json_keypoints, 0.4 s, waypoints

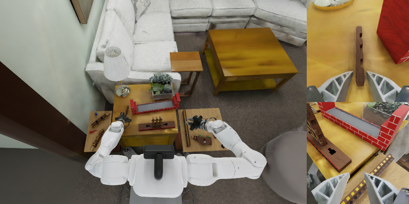R 420 -271 150, 49 55 -68, 74 -67 -1, 31. L 533 281 13, 71 -8 -70, -13 -99 -2, 22. Camera -98 8 1389, 50 1 -87, 0 -100 -1
{"right": {"points": [361.2, -336.8, 232.3, 400.6, -254.1, 150.7, 438.4, -288.2, 150.3]}, "left": {"points": [447.9, 290.3, 97.7, 530.0, 260.3, 12.8, 535.2, 301.5, 13.5]}}

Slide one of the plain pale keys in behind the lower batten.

{"right": {"points": [361.7, -336.8, 232.9, 401.3, -254.3, 151.2, 438.7, -288.0, 150.8]}, "left": {"points": [450.9, 289.7, 96.2, 534.4, 270.4, 11.6, 537.0, 290.2, 12.0]}}
